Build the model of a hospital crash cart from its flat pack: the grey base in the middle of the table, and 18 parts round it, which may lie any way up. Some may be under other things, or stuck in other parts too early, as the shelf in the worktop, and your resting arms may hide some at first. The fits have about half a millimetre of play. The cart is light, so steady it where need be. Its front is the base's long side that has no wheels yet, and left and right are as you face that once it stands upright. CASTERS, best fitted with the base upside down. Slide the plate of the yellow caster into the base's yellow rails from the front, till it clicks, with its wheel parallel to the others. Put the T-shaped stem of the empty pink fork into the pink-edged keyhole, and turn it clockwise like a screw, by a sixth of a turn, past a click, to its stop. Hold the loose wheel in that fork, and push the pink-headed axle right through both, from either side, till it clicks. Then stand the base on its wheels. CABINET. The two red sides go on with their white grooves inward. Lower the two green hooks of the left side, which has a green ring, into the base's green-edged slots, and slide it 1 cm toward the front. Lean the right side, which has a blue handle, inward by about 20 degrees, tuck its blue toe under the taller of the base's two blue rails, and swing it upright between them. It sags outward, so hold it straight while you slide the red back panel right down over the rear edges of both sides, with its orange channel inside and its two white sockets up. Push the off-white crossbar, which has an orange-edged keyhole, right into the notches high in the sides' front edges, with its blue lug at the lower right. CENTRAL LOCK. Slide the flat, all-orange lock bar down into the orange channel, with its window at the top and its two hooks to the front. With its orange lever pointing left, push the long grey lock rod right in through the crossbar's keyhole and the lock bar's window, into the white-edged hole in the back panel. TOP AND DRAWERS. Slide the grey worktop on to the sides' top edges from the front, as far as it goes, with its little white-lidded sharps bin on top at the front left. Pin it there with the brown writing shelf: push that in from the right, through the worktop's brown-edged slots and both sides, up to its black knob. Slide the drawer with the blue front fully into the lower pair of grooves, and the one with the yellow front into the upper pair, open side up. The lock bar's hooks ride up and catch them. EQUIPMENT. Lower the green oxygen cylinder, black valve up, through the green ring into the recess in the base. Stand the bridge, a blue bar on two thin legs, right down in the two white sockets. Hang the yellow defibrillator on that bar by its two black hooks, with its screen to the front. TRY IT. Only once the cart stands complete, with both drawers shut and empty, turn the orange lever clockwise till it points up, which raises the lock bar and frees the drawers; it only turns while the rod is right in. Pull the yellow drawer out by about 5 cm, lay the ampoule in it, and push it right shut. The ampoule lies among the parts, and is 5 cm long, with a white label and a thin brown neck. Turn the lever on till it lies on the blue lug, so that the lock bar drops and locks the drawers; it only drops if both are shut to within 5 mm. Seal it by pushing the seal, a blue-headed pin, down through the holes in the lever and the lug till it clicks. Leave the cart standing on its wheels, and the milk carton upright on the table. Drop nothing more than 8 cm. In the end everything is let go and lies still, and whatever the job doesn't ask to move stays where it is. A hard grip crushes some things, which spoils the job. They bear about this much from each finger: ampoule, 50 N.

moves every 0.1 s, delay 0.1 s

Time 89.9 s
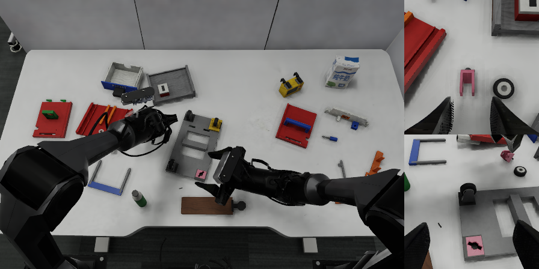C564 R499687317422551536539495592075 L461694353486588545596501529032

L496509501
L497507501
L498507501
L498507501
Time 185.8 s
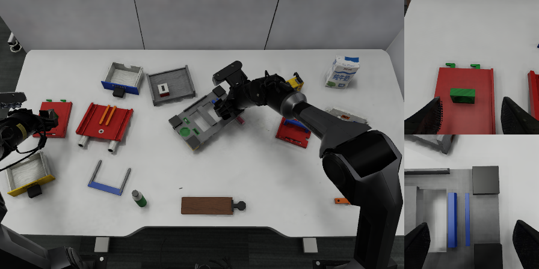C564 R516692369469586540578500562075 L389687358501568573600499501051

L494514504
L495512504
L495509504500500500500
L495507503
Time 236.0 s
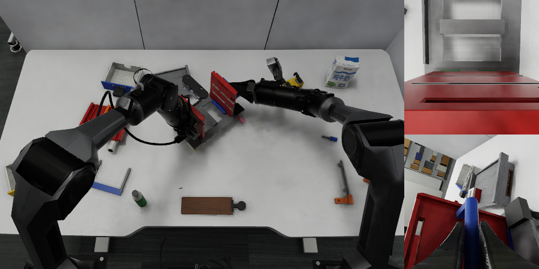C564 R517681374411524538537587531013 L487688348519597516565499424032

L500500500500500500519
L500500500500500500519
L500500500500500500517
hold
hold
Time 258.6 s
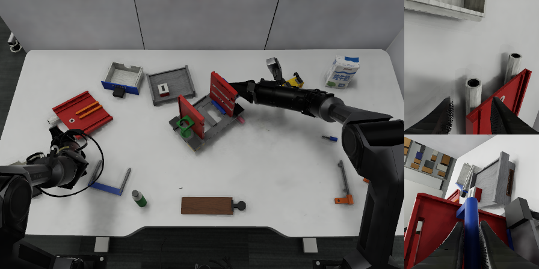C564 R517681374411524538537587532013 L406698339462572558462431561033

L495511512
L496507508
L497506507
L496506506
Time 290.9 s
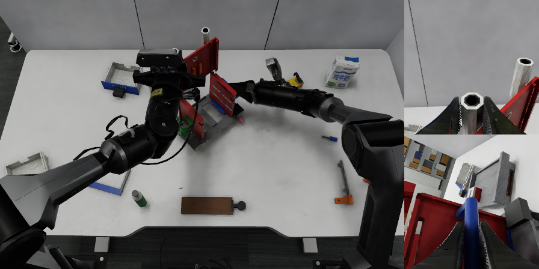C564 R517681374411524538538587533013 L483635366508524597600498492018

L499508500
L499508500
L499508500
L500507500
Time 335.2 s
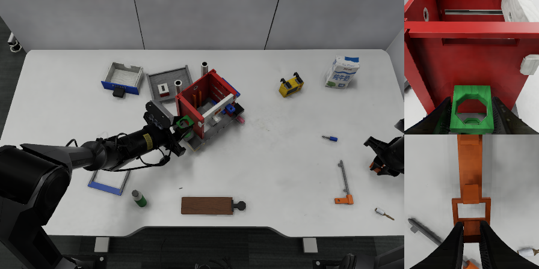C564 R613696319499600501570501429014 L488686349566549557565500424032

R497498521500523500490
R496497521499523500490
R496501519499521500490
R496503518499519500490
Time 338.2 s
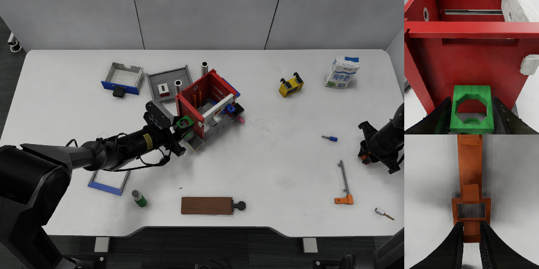C564 R611705330500600500535500406014 L488686349566549557565500424032

R500503499
R500502499
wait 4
R500500500
hold
hold
hold
R500500500500500500519
R500500500500500500519
R500500500500500500515
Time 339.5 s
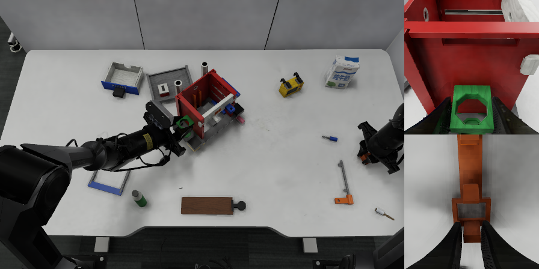C564 R611705330500600500535500406023 L488686349566549557565500424032

hold
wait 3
R500486500
R500473500
R499470498499493498500
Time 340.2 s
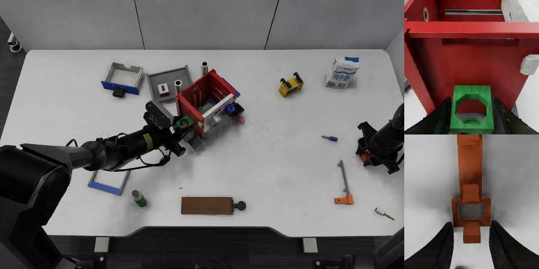C564 R611705330500600500535500406031 L488686349566549557565500424032

R499470496498487496500
R498481494496481495500
R497490493495478495500
R498495494495477495500
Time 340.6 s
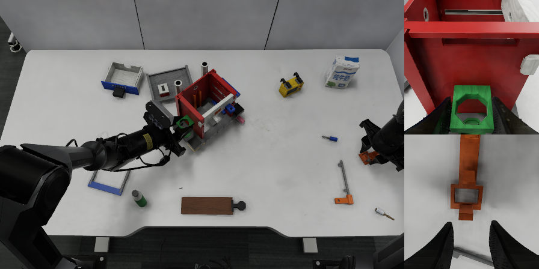C564 R610698328503600497547496412031 L488686349566549557565500424032

R498497493495478494500
R498498492495478495500
R498498491495479495500
R498497492495479495500
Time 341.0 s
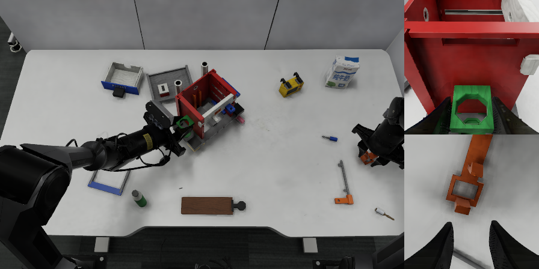C564 R610698327509599494564489424031 L488686349566549557565500424032

R499497493495479495500
R499497494495479495500
R499497494494478495500
R499497494494477495500
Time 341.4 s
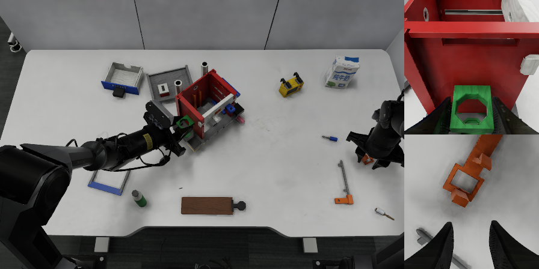C564 R609699324516598490580481443031 L488686349566549557565500424032

R500497494494477495500
R500497494494477495500
R500496495494477495500
R500496496493476495500
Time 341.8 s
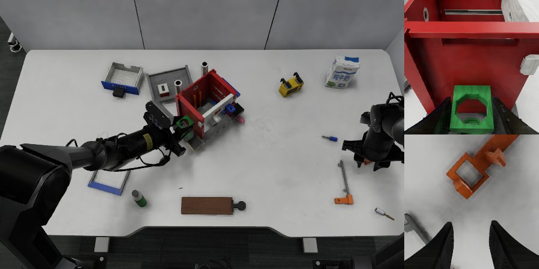C564 R609699322522597488590475463031 L488686349566549557565500424032

R500496497493476495500
R500496497493476495500
R501495497493476495500
R501495498493477495500
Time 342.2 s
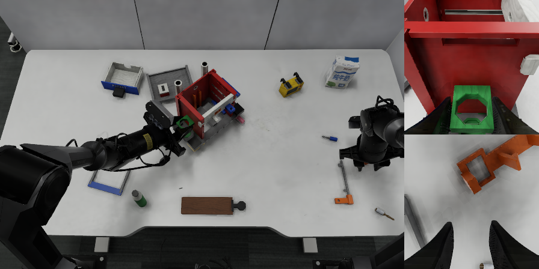C564 R609699321531594488595468493031 L488686349566549557565500424032

R501495498493477495500
R500495499493477494500
R500494499493476494500
R500494500493476494500
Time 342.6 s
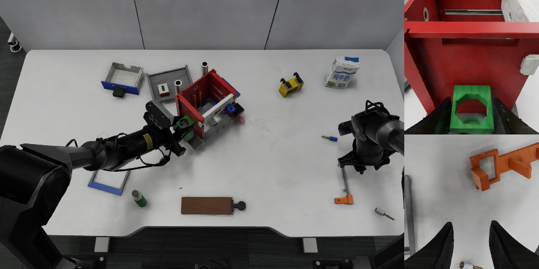C564 R609698320538592489591464520031 L488686349566549557565500424032

R500494500493477495500
R500494501492477495500
R500494501492477495500
R500494502492477494500
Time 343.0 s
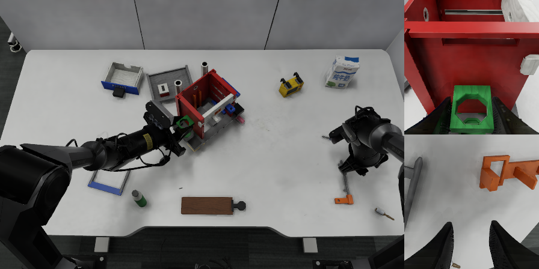C564 R609698320544589491583463542031 L488686349566549557565500424032

R500494502492477494500
R499494502492477494500
R499494502492477494500
R499493503492477494500
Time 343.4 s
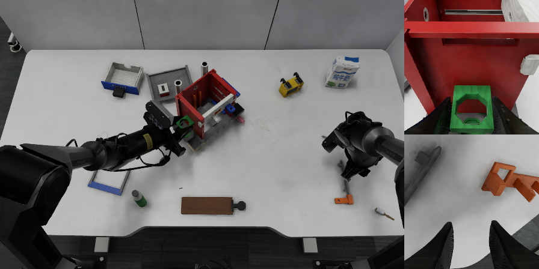C564 R608697320552585495565465568031 L488686349566549557565500424032

R499493504492477494500
R498493505492477494500
R497494505492478494500
R497494505492478494500
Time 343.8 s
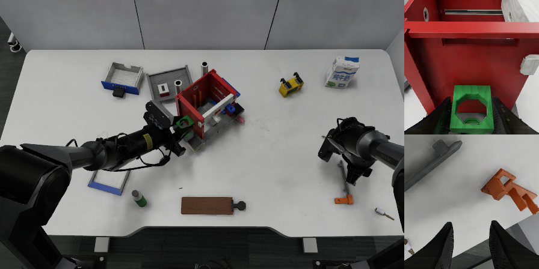C564 R608696321557582500544469585031 L488686349566549557565500424032

R497494505492478494500
R497493506492477493500
R496493506492477493500
R495493506492477493500
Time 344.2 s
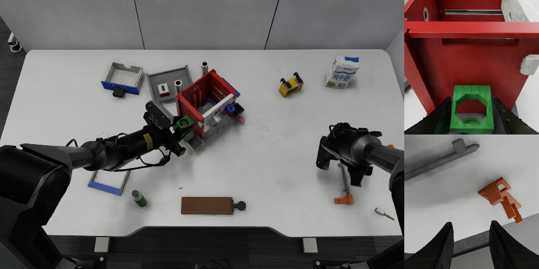C564 R607695322562579507520476595031 L488686349566549557565500424032

R495493506492478493500
R495494507492478493500
R495494507491478492500
R494494507491478492500
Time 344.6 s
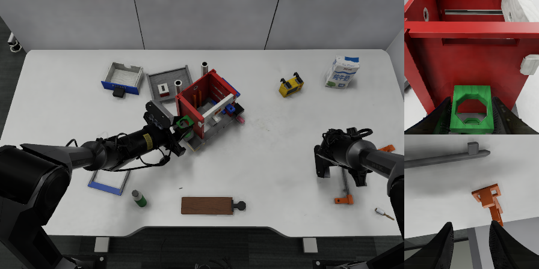C564 R605694324564575514495486599031 L488686349566549557565500424032

R494493507491478492500
R499498507494483494500
R504502507497489496500
R506505506498493497500
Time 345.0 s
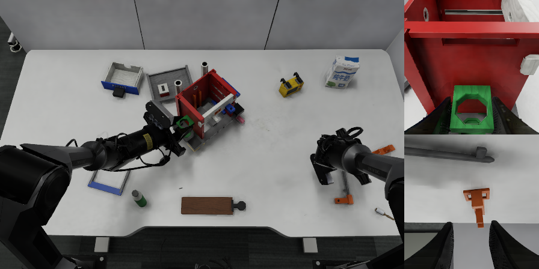C564 R604693326565572522472496596031 L488686349566549557565500424032

R508506504499496498500
R509507503499498498500
R509507503499498498500
R508507503
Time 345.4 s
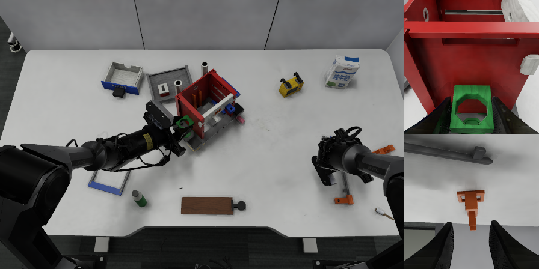C564 R605695328565571525466498594031 L488686349566549557565500424032

R508506502499498499500
R506504500
R504502499
R503501499
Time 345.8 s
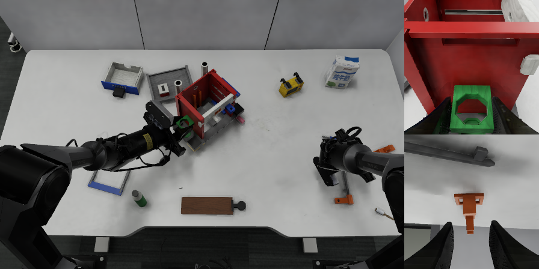C564 R607696329565571526464499593031 L488686349566549557565500424032

R503501499
R503500499
R503500499
R502500499
R502500499
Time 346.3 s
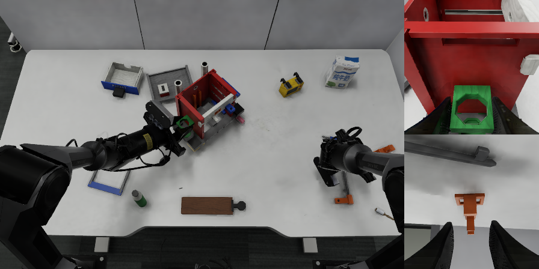C564 R607697329565571526464499593031 L488686349566549557565500424032

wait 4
R506505502
R511510504499501499500
R512512505
R507508505
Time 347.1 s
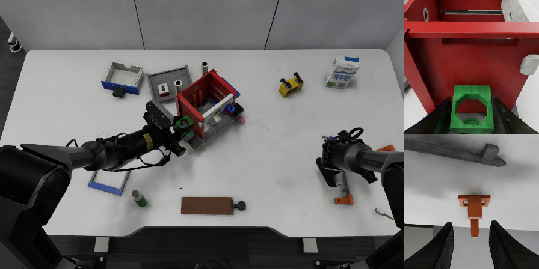C564 R610699328567571524465501594031 L488686349566549557565500424032

R505505507
R505505508
R505505508
R505505508
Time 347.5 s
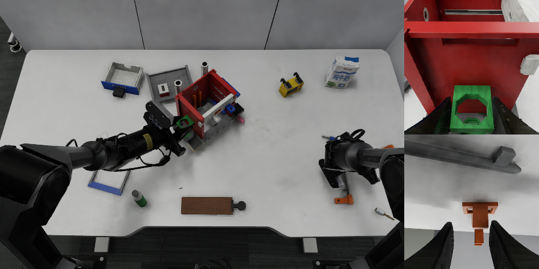C564 R612701328567571523465502594031 L488686349566549557565500424032

R504504509
R504504509
R503503508
R501501507
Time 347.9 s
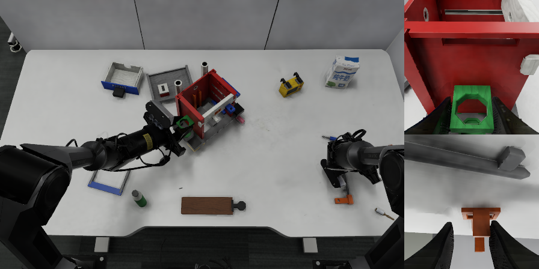C564 R615703329567571523465502594031 L488686349566549557565500424032

R500499506
R499499506
R499499506
R499499506
